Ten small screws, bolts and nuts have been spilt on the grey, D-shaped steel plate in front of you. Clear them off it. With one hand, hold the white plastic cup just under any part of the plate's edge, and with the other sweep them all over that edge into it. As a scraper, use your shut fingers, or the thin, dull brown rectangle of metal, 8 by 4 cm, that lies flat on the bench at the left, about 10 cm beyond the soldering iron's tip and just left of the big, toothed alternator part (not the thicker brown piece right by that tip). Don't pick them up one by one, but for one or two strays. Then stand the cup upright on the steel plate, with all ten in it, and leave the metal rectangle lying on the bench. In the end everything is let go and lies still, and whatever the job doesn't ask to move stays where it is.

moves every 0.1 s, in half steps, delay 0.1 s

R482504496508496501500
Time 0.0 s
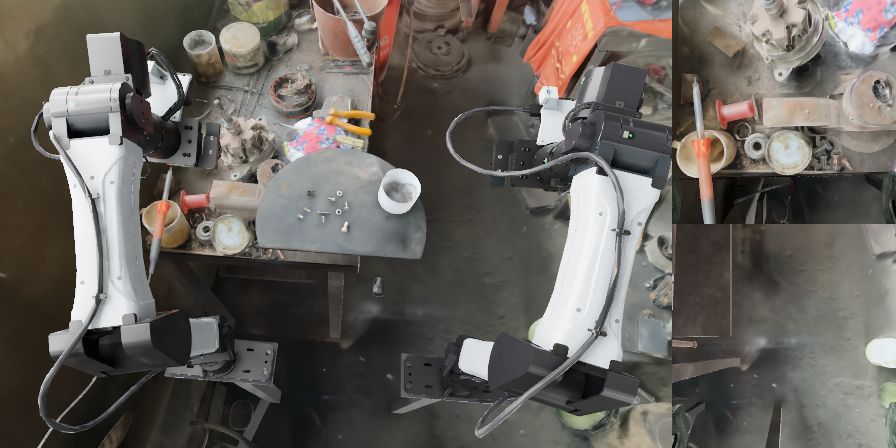C563 R574639344504586550600501491098 L440636356504586550600501490098

R464510494516492502500
R421520482534480503500
R386522473549472509500
R361526460557468514500
R355532460559466516500
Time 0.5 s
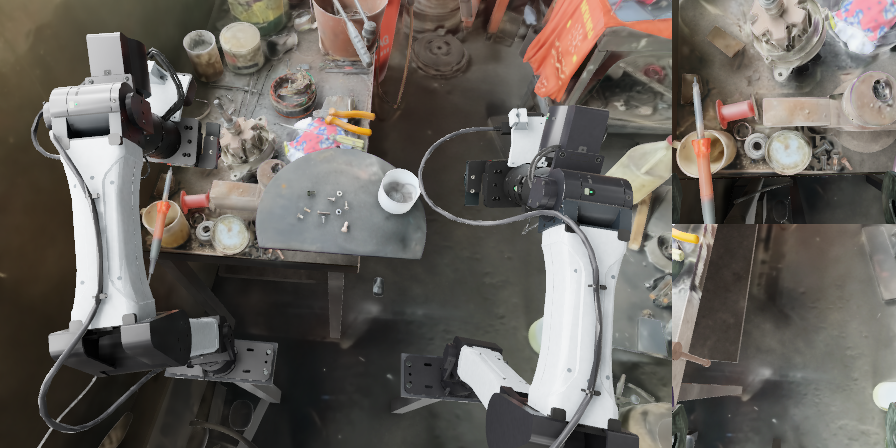C563 R558643343495569572600499508098 L440636356504586550600501490098

R361540460555470515500
R375548464551476515500
R418540474537490512500
R457536484523502508500
R494516497512512503500
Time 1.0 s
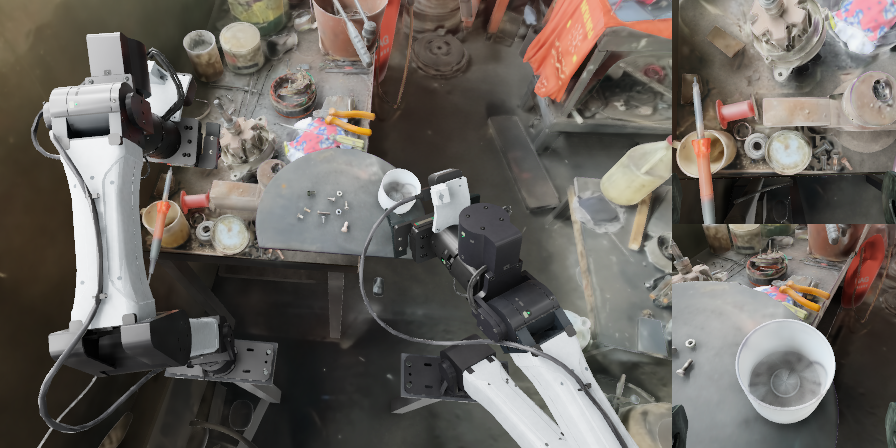C563 R529649336467537587593500536098 L440636356504586550600501490098

R510506501506514503500
R514500505504512502500
R510500503504508502500
R506500501502506504500
R504500500502504504500
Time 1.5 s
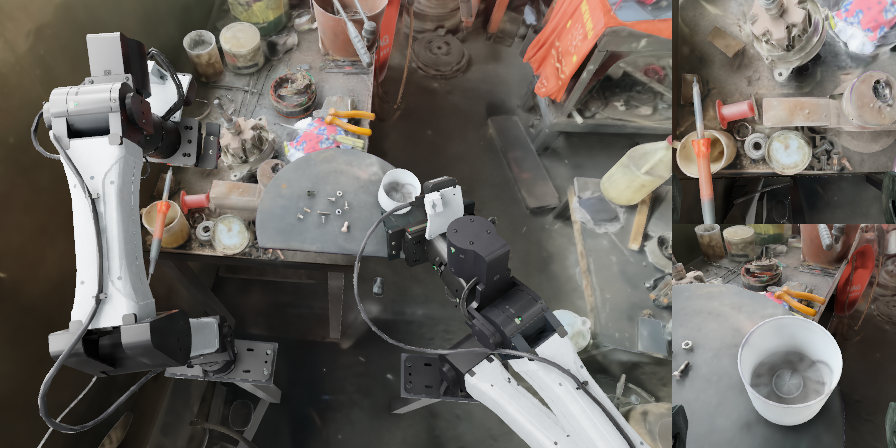C563 R530650336471535589595499532098 L440636356504586550600501490098

hold
hold
hold
hold
hold
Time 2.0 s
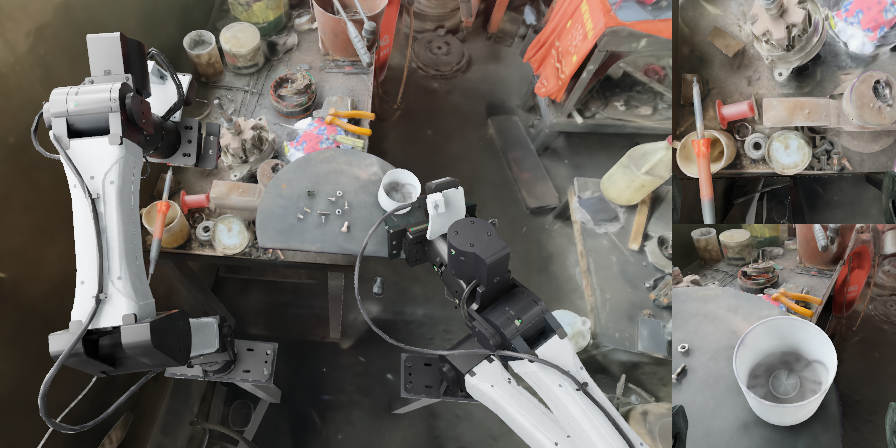C563 R531650336471534590595500530098 L440636356504586550600501490098

R495510514
R491522529
R485544549
R480562562492498495500
R481562554493496493500
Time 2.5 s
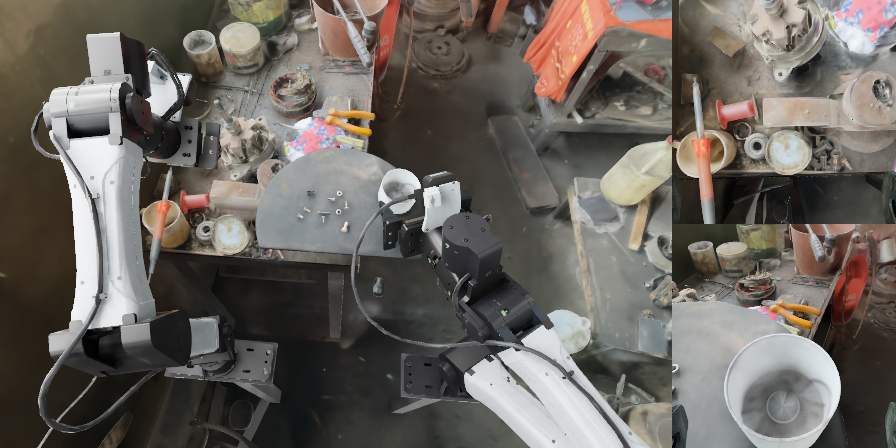C563 R529653344473530591596502528098 L440636356504586550600501490098

R484554543493494493500
R489532525495494493494
R493520513496494496494
R495512506498494496488
R498508504498496496488
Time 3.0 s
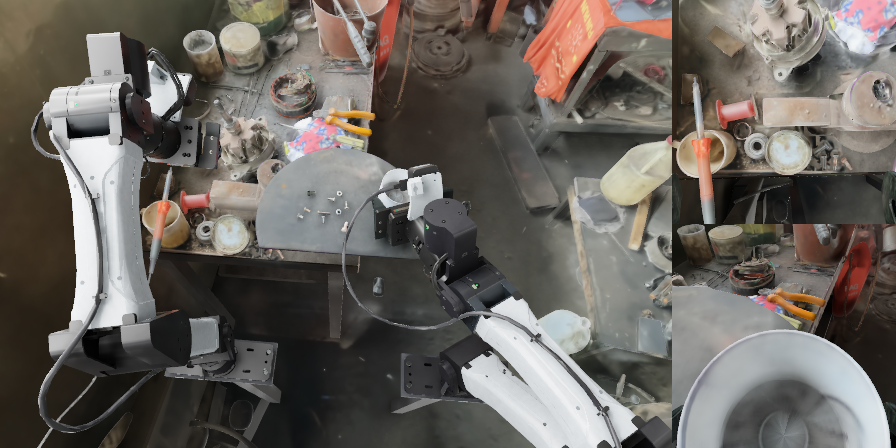C563 R527660349473534590596502528088 L440636356504586550600501490098

R498506502498496496488
R498504502498496496488
R498504502498496496488
R500504502500496498488
R500500502500498498488
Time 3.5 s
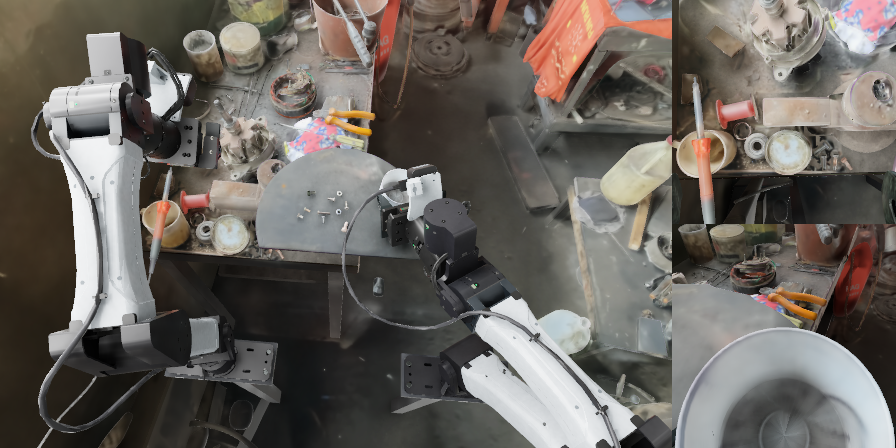C563 R527660350472534590596501529066 L440636356504586550600501490098

R498502500500498498488
R498500500500498500494
R498500500500498500494
R496486496500500500494 L512504501502512496460
R493470489500500500504 L524508502505522494460
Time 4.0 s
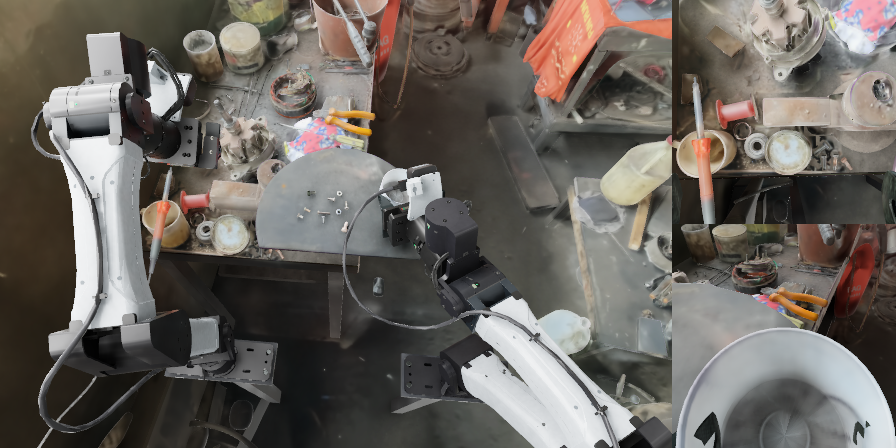C563 R527660350471534590595500530066 L440636355504587550599501490078

R484438474 L546514503511542489460
R474410461 L562514500516558483460
R458412440508506505500 L575512497520568482460
R449424423511512509500 L579508498522574480471
R449456409509518511500 L579508496522576478486
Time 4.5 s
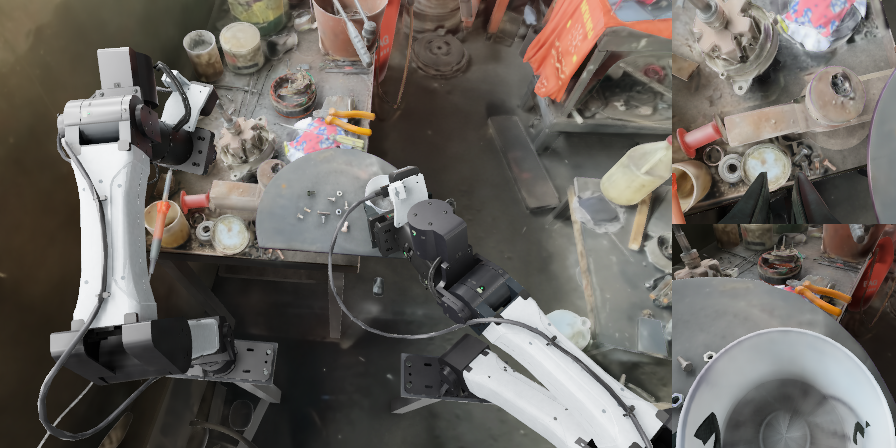C563 R515653337464540584591496541066 L450642356527583549592493461000

R457468409509526511500 L579506496524576478500
R460468414511532515500 L581506498526576476500
R458468417512536519500 L580508500526576476500
R453474429514536525500 L582510500524578476500
R446476436515534536500 L582512500524578476500
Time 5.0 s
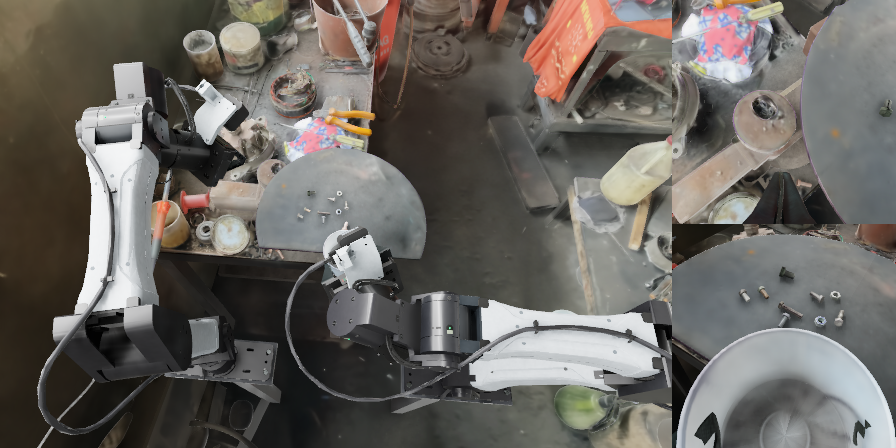C563 R499658313468544584590486542066 L462646356557573539566488426000

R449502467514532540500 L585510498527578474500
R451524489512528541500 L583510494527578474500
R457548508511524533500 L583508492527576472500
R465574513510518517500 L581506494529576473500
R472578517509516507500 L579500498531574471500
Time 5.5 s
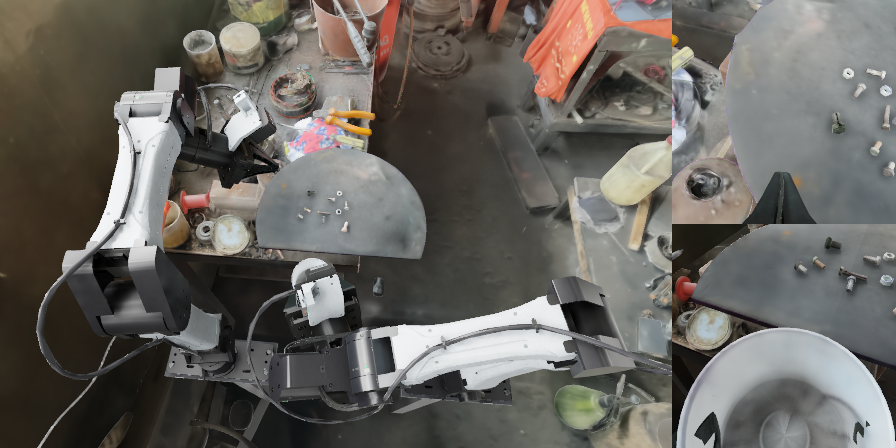C563 R486669309472538588595499530066 L476653355578562511524487404000

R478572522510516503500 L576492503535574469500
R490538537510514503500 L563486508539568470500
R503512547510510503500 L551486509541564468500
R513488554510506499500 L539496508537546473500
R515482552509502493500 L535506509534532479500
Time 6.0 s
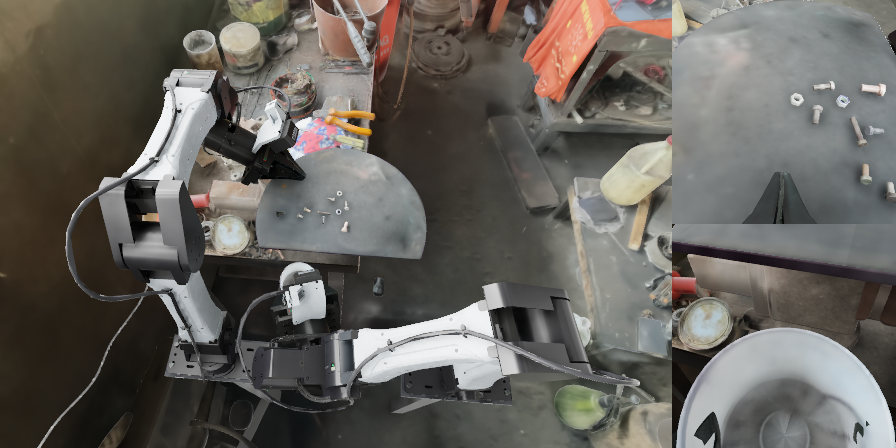C563 R482680315477536590597503524066 L486657354584550481482493402000

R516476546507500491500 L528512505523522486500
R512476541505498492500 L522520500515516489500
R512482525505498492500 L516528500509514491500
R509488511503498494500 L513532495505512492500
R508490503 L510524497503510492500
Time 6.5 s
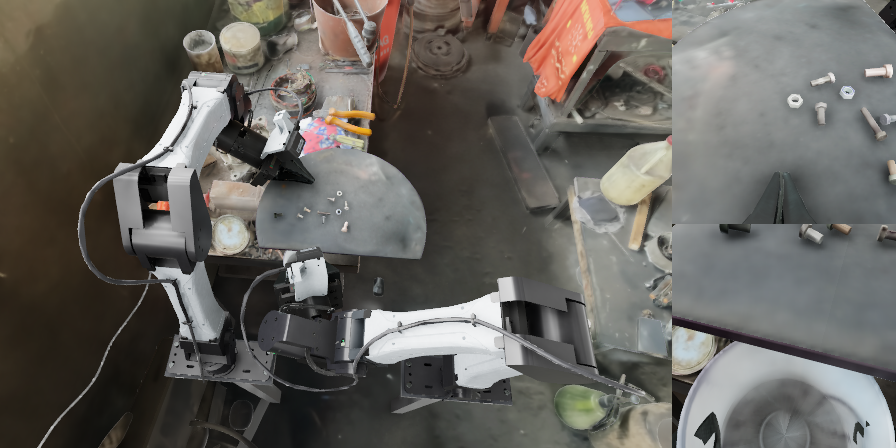C563 R483678322477535591597500525066 L489660354585548478473503404000

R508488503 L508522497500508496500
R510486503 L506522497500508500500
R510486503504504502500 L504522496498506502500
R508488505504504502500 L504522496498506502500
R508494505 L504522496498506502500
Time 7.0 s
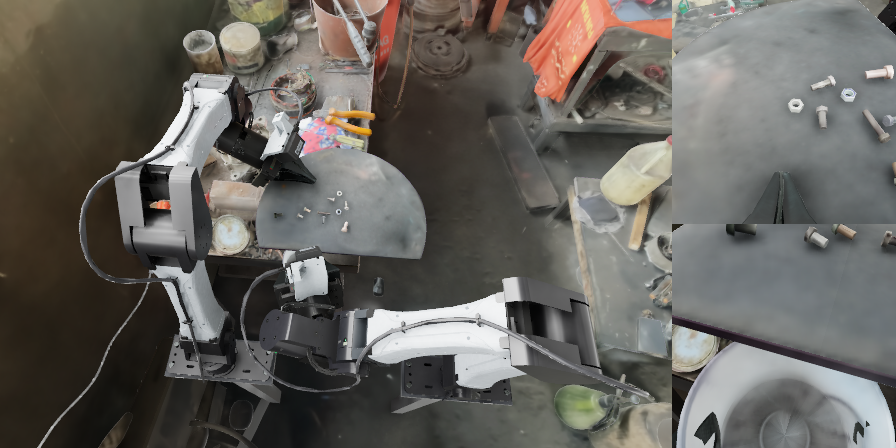C563 R483677322476535590597500526066 L490660354586546477471506404000

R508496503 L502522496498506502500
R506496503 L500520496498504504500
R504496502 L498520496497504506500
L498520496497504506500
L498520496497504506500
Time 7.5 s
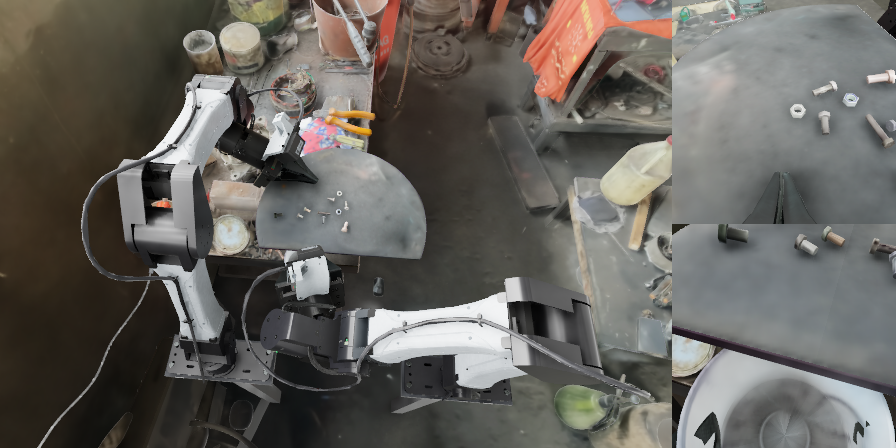C563 R484676323477534591597500524066 L490660354587544477471506404000

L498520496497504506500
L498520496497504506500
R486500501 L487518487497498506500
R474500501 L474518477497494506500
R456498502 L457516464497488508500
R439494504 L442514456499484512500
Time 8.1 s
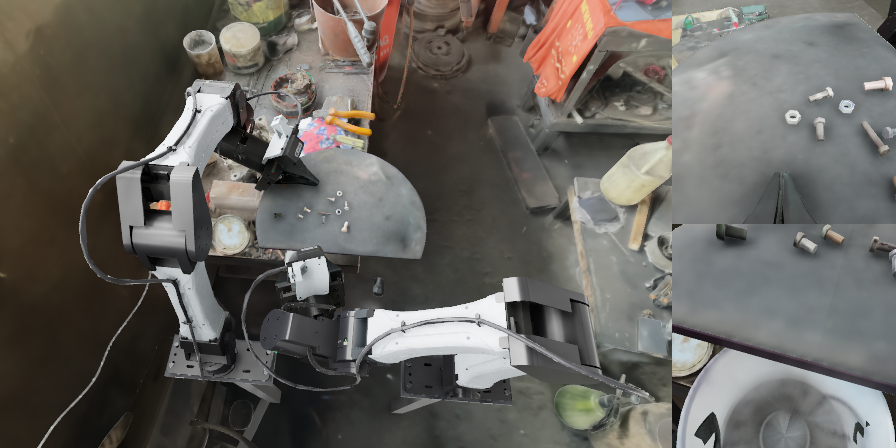C563 R483677323478534591597498524066 L490660351589540478474506404000

R437490504 L438512452501484514500
R441490502 L443510448503484514500
R458492500 L457512444505490513500
R470492499 L470512439505494513500
R478492498 L478512438505498513500
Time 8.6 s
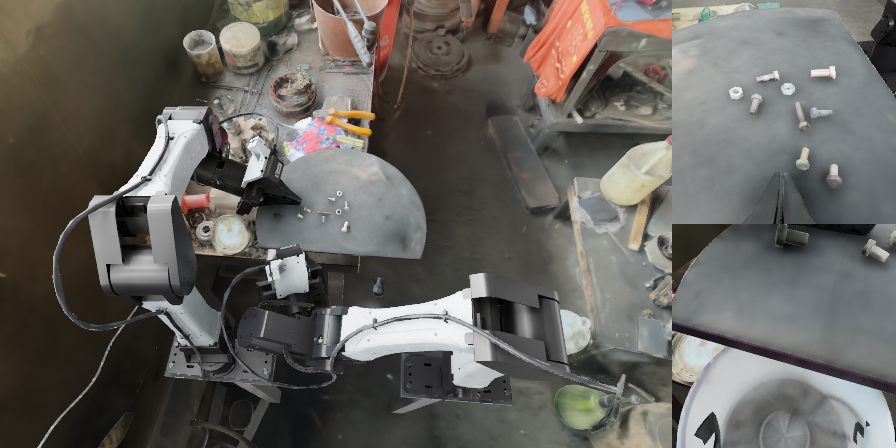C563 R476677324478534591597498524066 L483660341590541486483504401000

R478492498 L480512438505498511500
R478492498 L480510442505498511500
R484496498 L481512446505496509500
R490500499 L483510450503496508500
R494500499 L485510452503496508500
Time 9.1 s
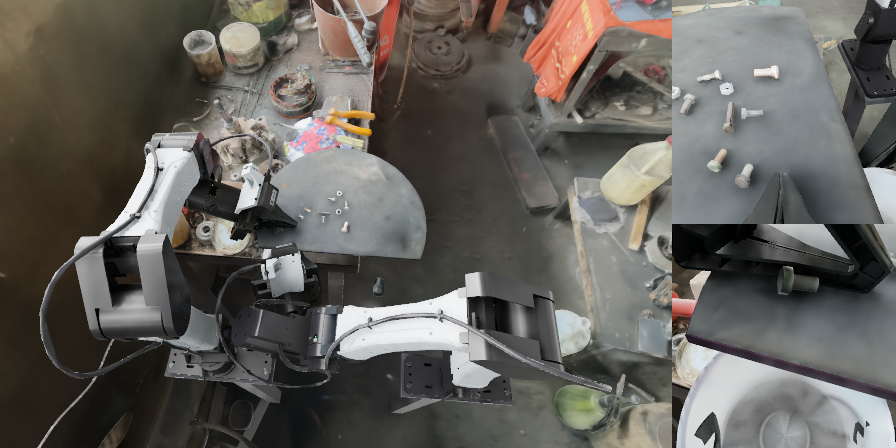C563 R474676324478534591597498524066 L481661330590542489485506401000

L485510452501496510500
L485510450501494510500
L484510454501494508500
L486510456501494508500
L489502489501496508500
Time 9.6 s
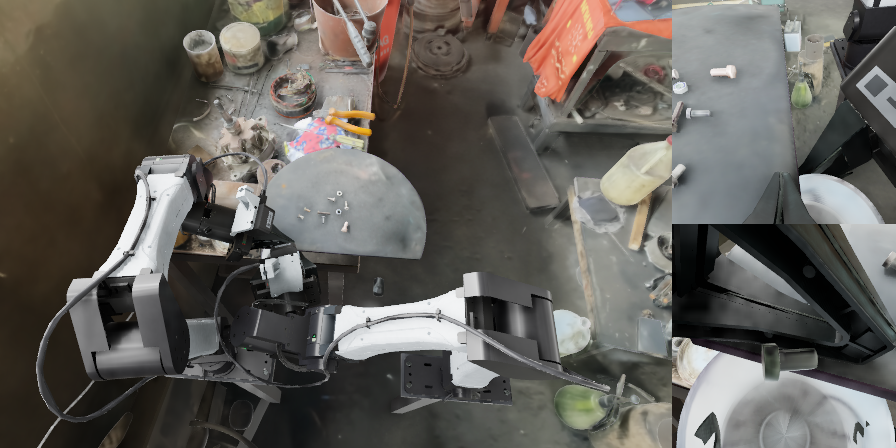C563 R474676324478534591597499524066 L480662322590542492488506401000

L492496517501498508500
L494480562499498508500
L496466598501498508500
L500456621503498506500
L506444623
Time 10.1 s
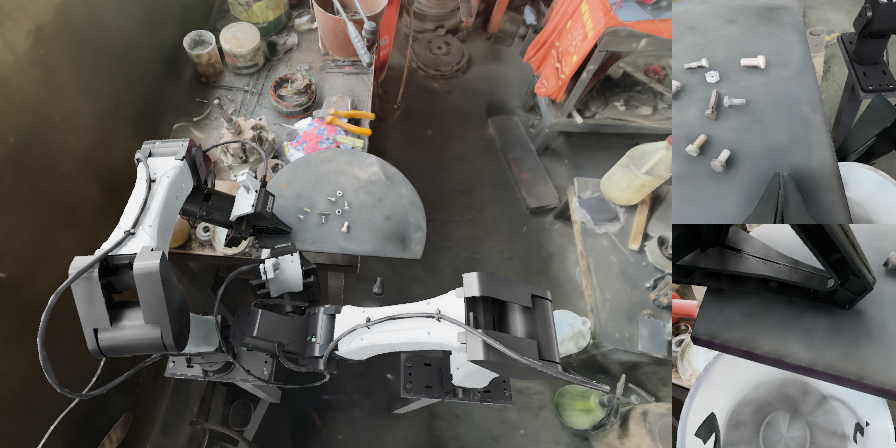C563 R474676324478534591597499524066 L479660334588547490487503401000

R512500497 L525454597506506499500
R524500496 L542468568506516499500
R543502496 L551490529504526498500
R559502496 L551504509504530498500
R561504496 L534510499506524497500
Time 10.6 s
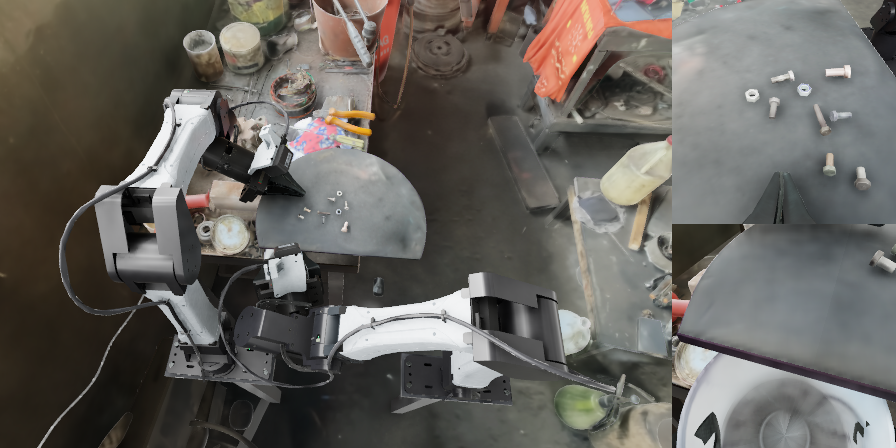C563 R477676324478534591597500524066 L487660346585547477474500403000

R555504495 L518512500510516497500
R541508496 L506512503510508499500
R528510497 L502510502506506501500
R520512498 L500508500504504502500
R520512498 L500508500
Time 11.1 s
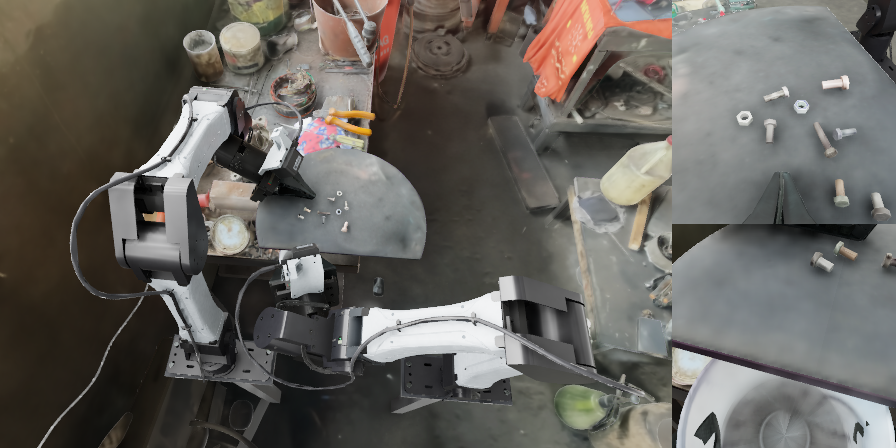C563 R482675323477533592597501524066 L489660346585545474469504405000

R518510498 L500508500
R514506499 L500508500
R508504499 L498508500
R504504500 L498508500
R502504500 L498508500
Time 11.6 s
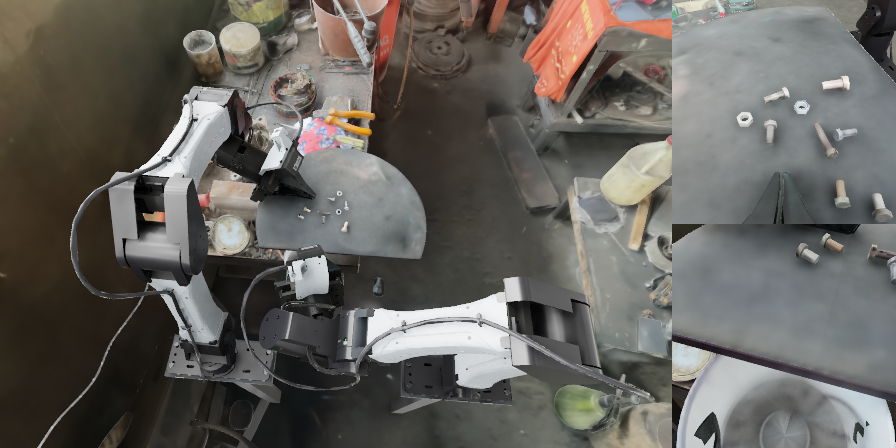C563 R484676323478534591597501524066 L489660346585545474469504405000

L498508500
L498508500
L498508500
L498508500
L497510486
L497510470
L495512449502504504500
L491512433499506508500
L487514424501506510500
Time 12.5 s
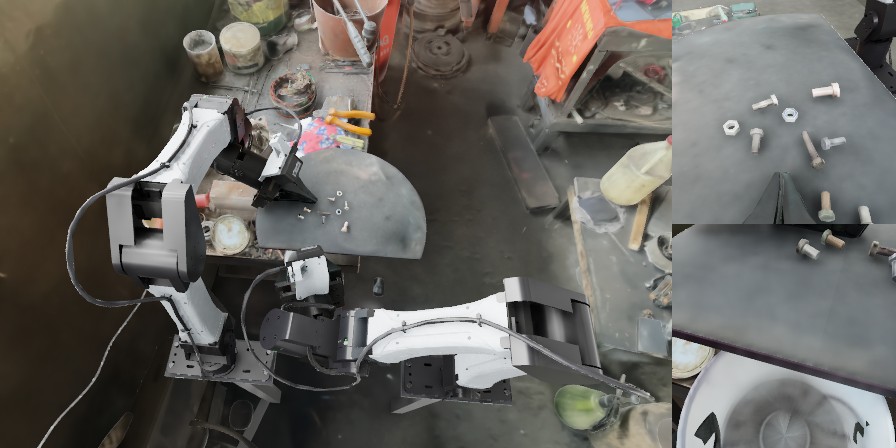C563 R484676323477534591597500524066 L490660341587542474469505405000

L487514424503506512500
L487512430503506512500
L486512438503506512500
L487510444501504510500
L487510446501502510500
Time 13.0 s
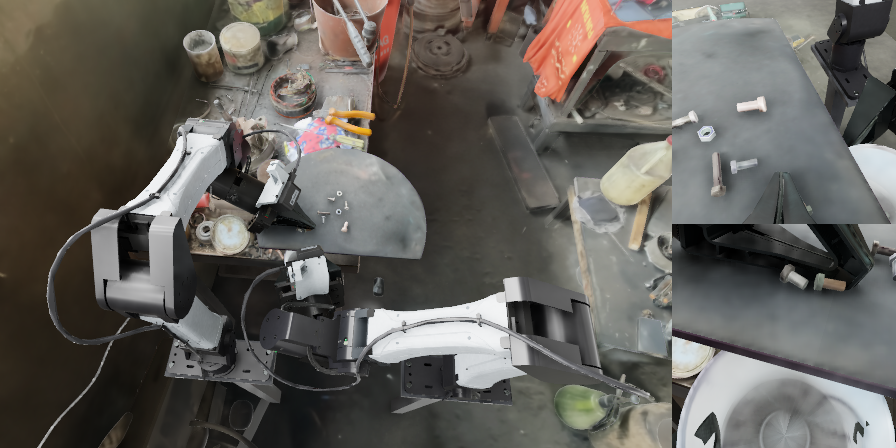C563 R484676323477534591597500524066 L489661329586543473467505406000

L487512446501502510500
L487510448501502510500
L489510453501502510500
L490510455501502508500
L492504483499500508500
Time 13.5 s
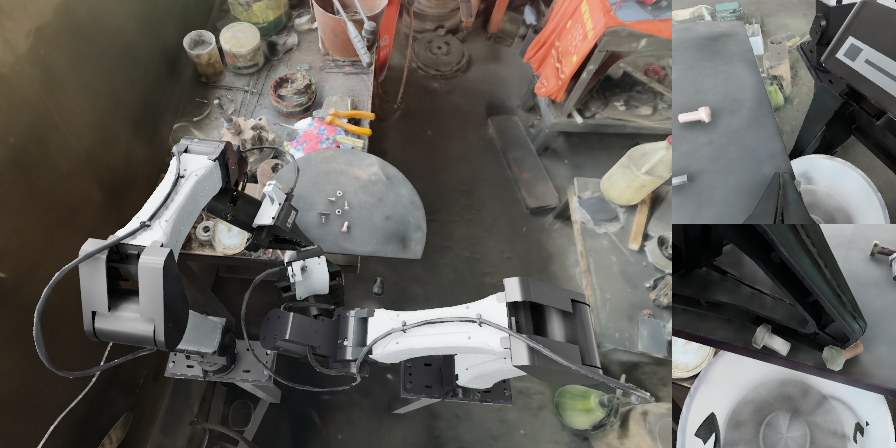C563 R484676323477534591597500524066 L489662321586543472467506406000

L493498511499498508500
L496488558499494508500
L499476596501490508500
L500466621503486506500
L502458625506484503500
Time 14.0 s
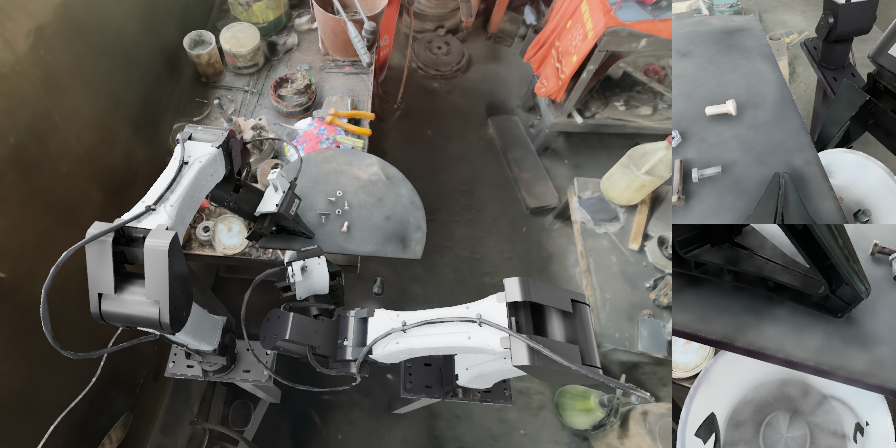C563 R484676323477534591597500524066 L489661331584547472467503406000

R510500499 L501452629504480498500
R522500498 L501444631504478496500
R534500497 L518452602503486494500
R540500498 L533464574503498494500
R538500498 L541484536501508494500
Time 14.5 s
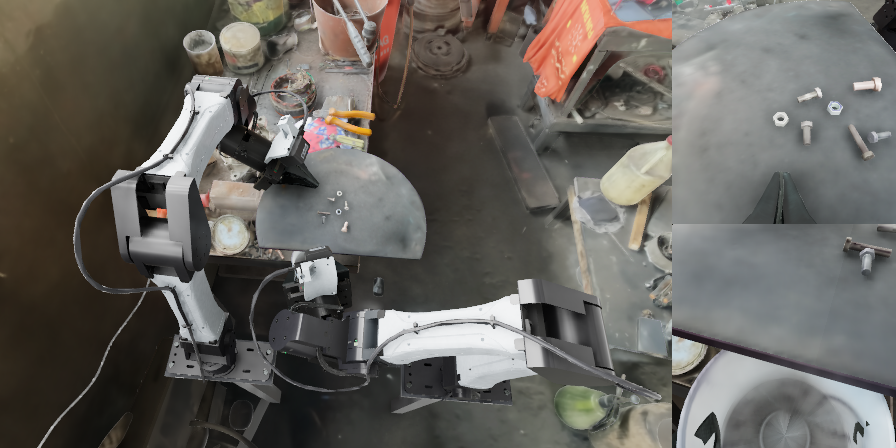C563 R489676322477534591597500524066 L492659354584550477472504404000

R532502499 L549498513501516494500
R518502500 L534502497501510492500
R508502501 L520514498503504494500
R502502502 L506512499
L500510496
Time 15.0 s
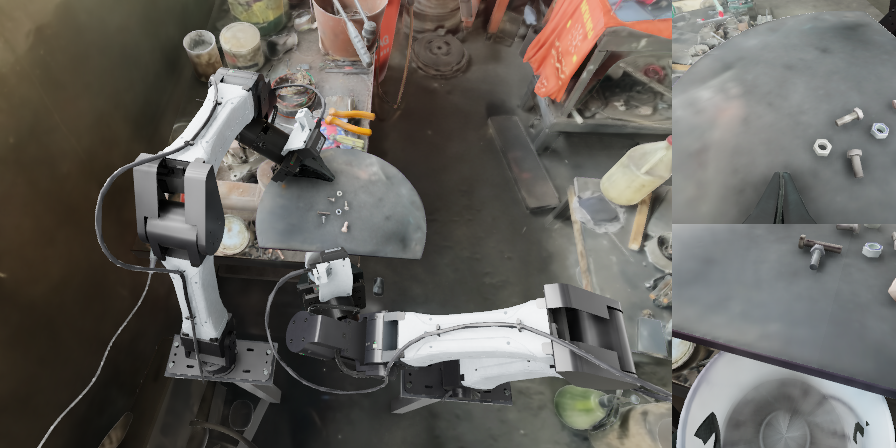C563 R493676322477534591597500524066 L499660355585545472467505406000

L497510494
L495510493499502506500
L495510493499502508500
L495510493499502508500
L494510495499502508500
L494510495499502508500
L494512481499502508500
L493512467501502508500
L491514447499502508500
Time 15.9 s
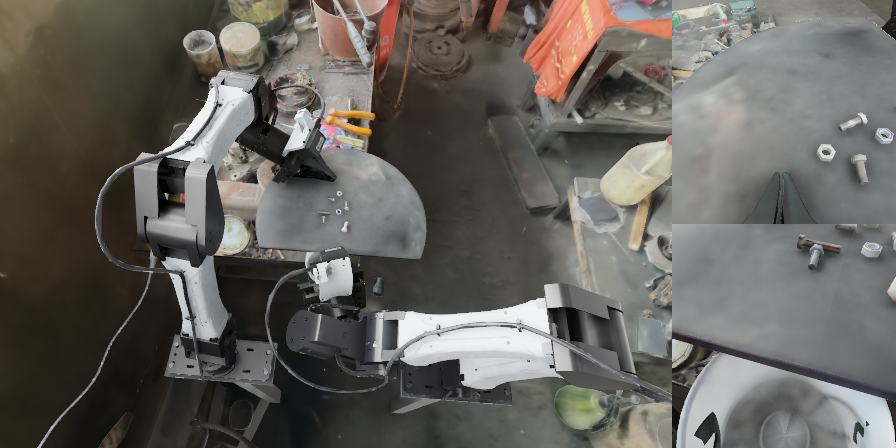C563 R493676322477534591597500524066 L499660355586543473467506406000

L489514433499502512500
L487514426499502512500
L485514426497500514500
L485514428497500514500
L487512428497500514500
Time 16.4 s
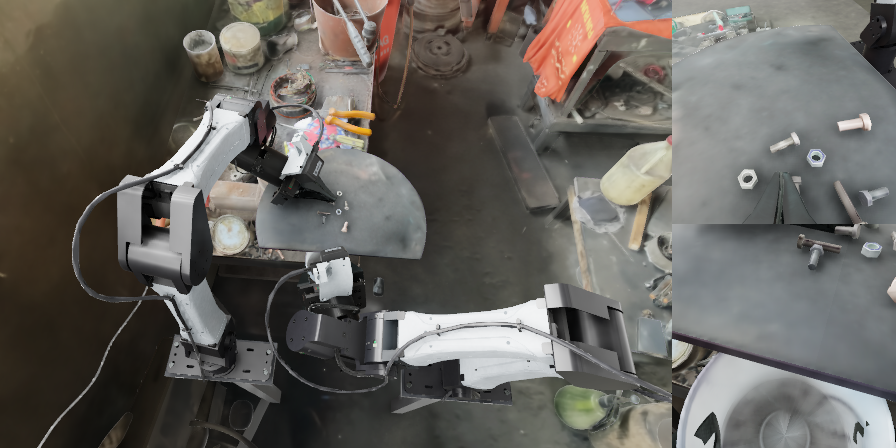C563 R493676322477534591597500524066 L498661342586542472466508406000

L487512430497500512500
L487512430497498512500
L486512438497498512500
L488510443497498512500
L489510451497498510500
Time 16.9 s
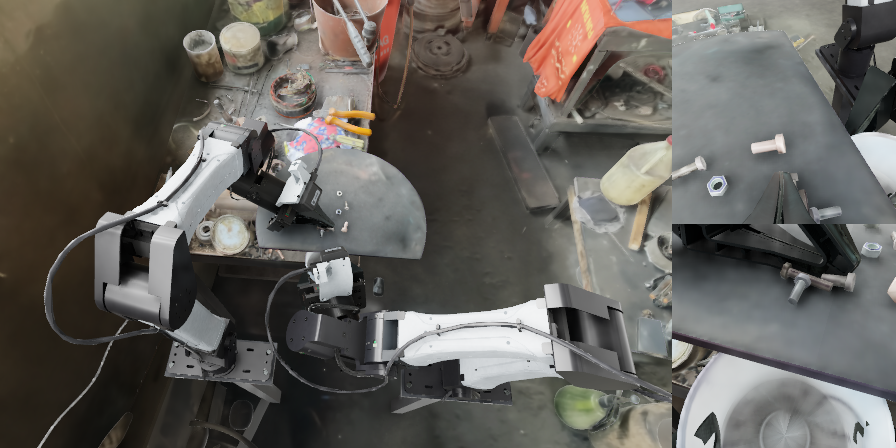C563 R493676322477534591597500524066 L498661330586543472466507406000

L489510451497498510500
L487510452497498510500
L489510453497498510500
L488510455497498510500
L490508457497498510500
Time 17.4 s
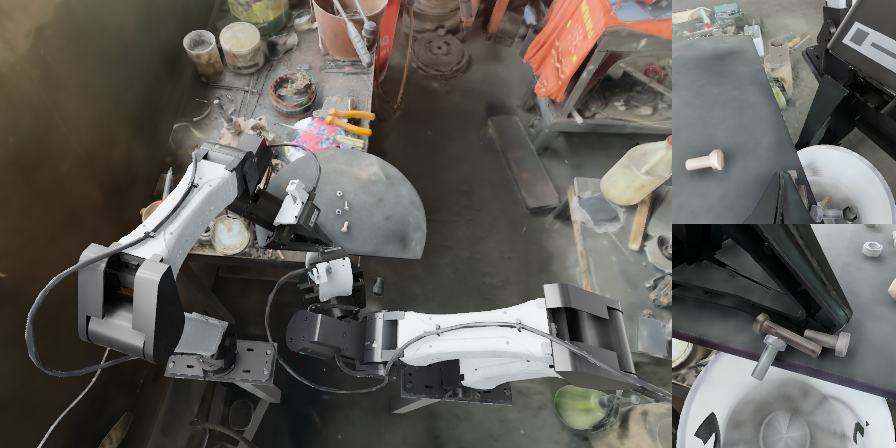C563 R493676322477534591597500524066 L497662321585544472465507407000

L491502489497496508500
L492496519497496508500
L498484566497494508500
L502472607501494506500
L499462631508492503500
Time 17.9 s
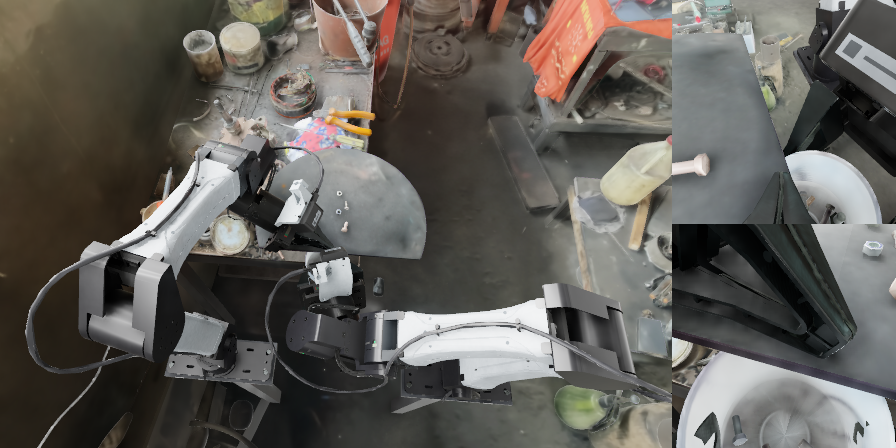C563 R493676322477534591597500524066 L498662326583546469465500406000

L497454636512490499500
R516500500 L501448633513490495500
R532500497 L505442629511492493500
R547500497 L527456591509496491500
R549494497 L548472561511500491500
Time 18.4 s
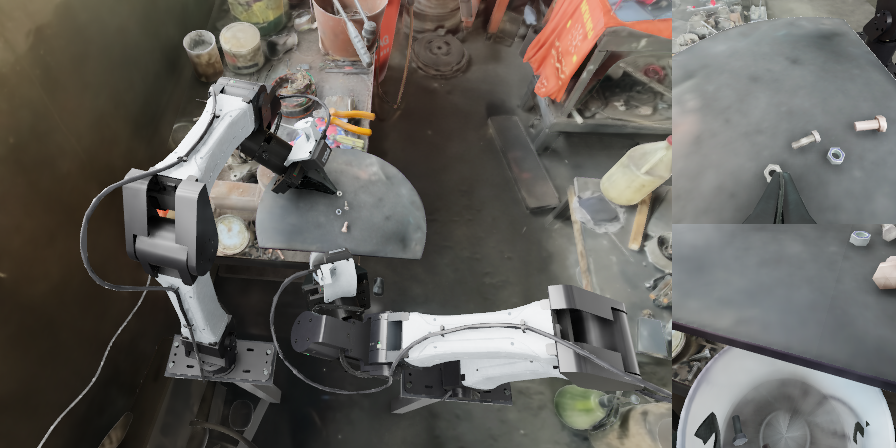C563 R497677322478534591597499524066 L500659352582550472467500405000

R532494497 L558484524507502491500
R516496500 L564490502501504492500
R506496499 L543502494495500493500
R504498498 L521512492490496497500
R504496498 L505512492488494499500
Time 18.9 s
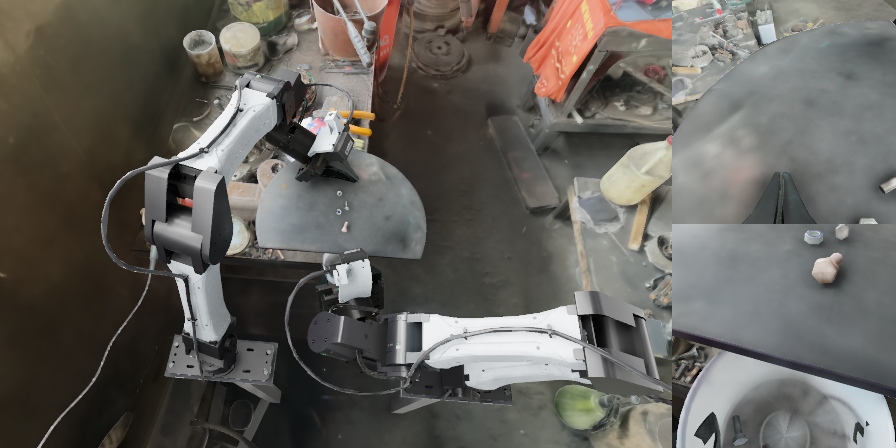C563 R501677322478534591597499524066 L510660355584547472465508407000

R502496500 L499510492492496503500
L495510491495498508500
L493510493495498508500
L493510493497498508500
L495510493497498508500
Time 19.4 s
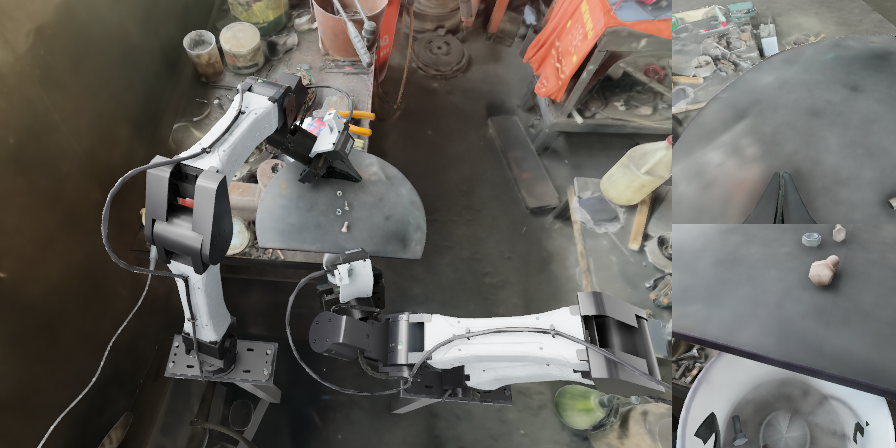C563 R501677321477534591597500524066 L511660355585544472466507406000

L493510493497498508500
L493510493497498510500
L493510493497498510500
L492512479497498510500
L491512465497498510500
L489514447495498510500
L488514435495498512500
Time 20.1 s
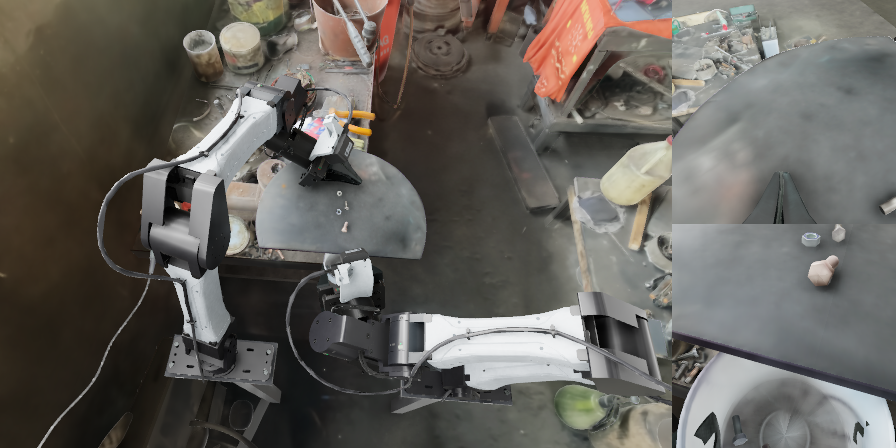C563 R501677322477534591597500524066 L511660352586543472466508406000

L487514430495498514500
L487512430495498514500
L487512432495496512500
L485512432495496512500
L485512432493496511500
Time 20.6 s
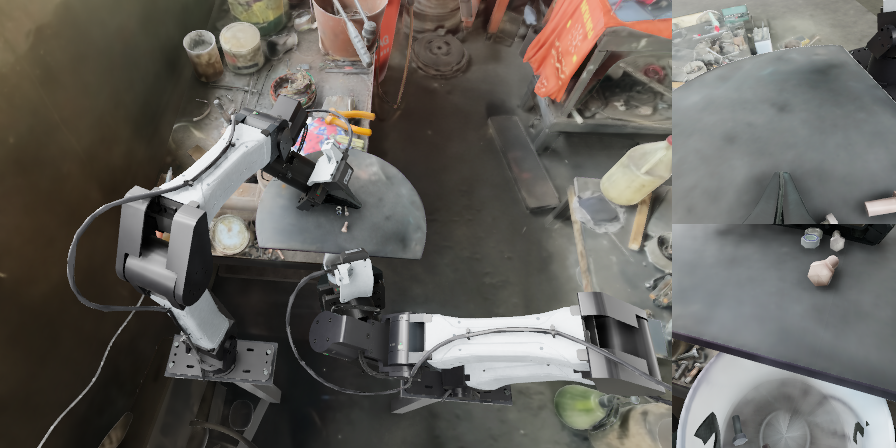C563 R501677322477534591597500524066 L510661338585544471464508407000

L487512432493496511500
L488510441495496510500
L487510444493494509500
L487510450493494509500
L489510453493494509500
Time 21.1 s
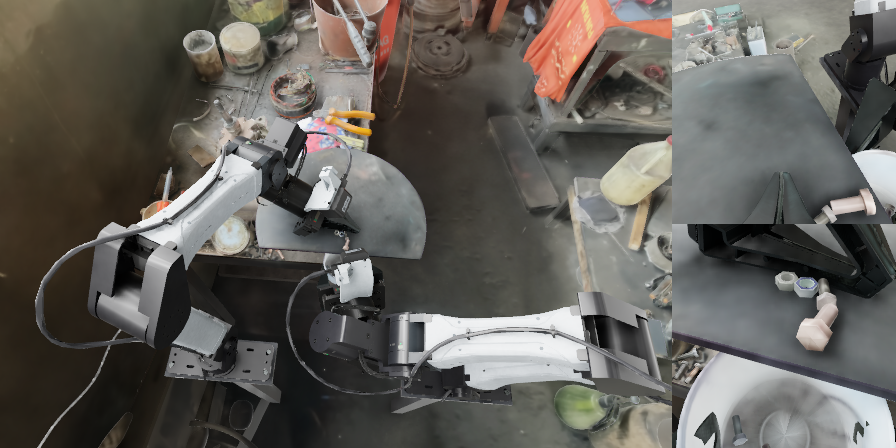C563 R501677322477534591597500524066 L509662327585544471464508407000

L488508455493496509500
L488510455493494509500
L488510457495494508500
L488508459493494507500
L491508471493496507500
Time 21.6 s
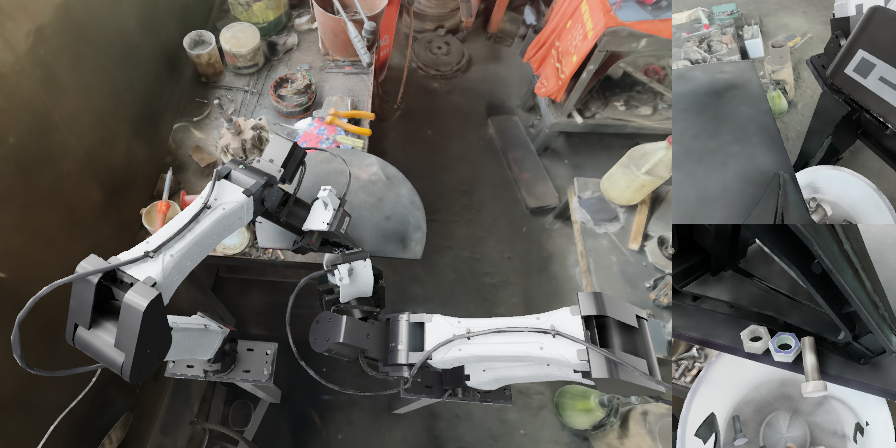C563 R501677322477534591597500524066 L508662319585545472464509407000

L492506483493496507500
L493506491493496507500
L493506491495496506500
L493506491495496506500
L493506491495496506500
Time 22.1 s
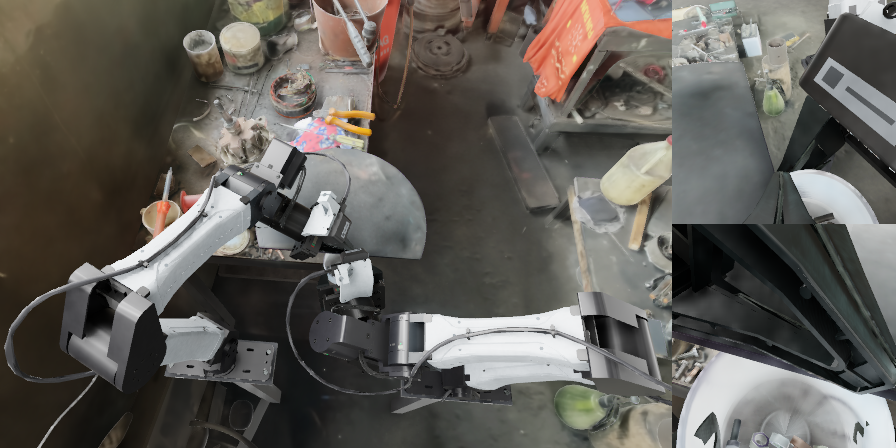C563 R501677322477534591597500524066 L508662318584545472465507407000

L493506491495496506500
L493506491497498506500
R500502482 L488496497497498506500
R497502466 L483484504497498506500
R493500445 L472458523
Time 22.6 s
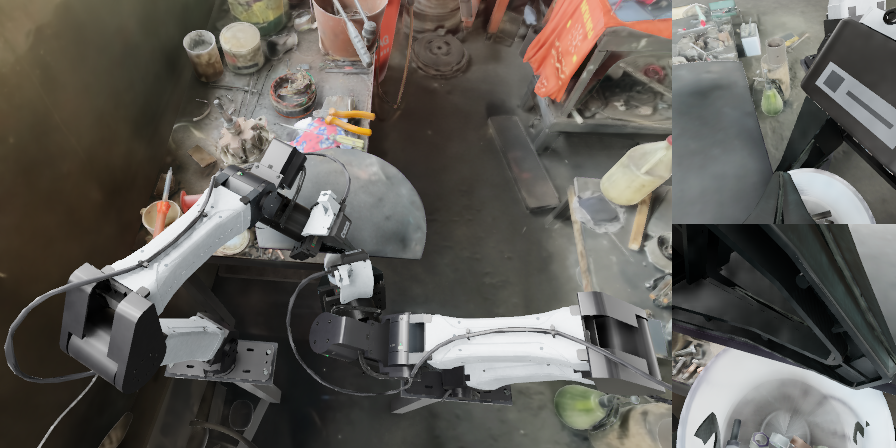C563 R502679319478536590596495526066 L507662317583546470464503407000

R486486434503506512500 L465434545506498501500
R481444448504502522500 L451422566517484496500
R477408468505498535500 L443416571525474490500
R481374484503490530500 L419420570521460492500
R489356489504482519500 L400422573520452496500
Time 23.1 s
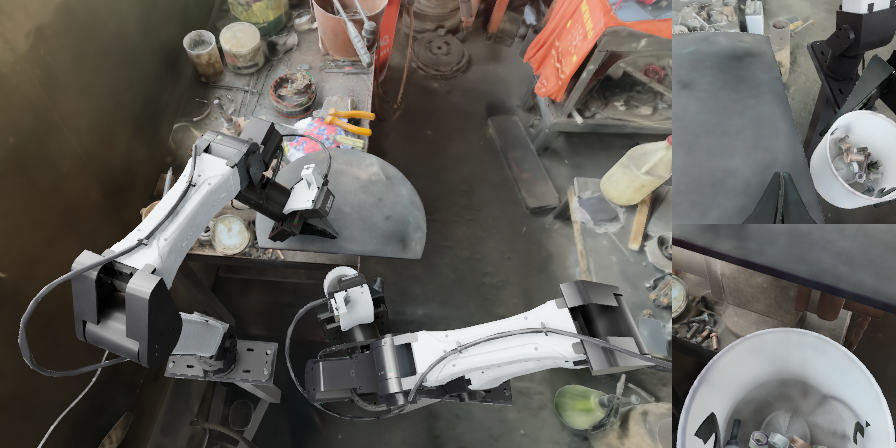C563 R502673310473537589595496530066 L496656328582553479478495403000

R499370508505480507500 L390420574522446496540
R508396523506480499500 L386418573524446498540
R525444557505484490500 L393422566522450500540
R536472582505486486500 L400426560520452502540
R545504595504484478500 L427440545516464502540
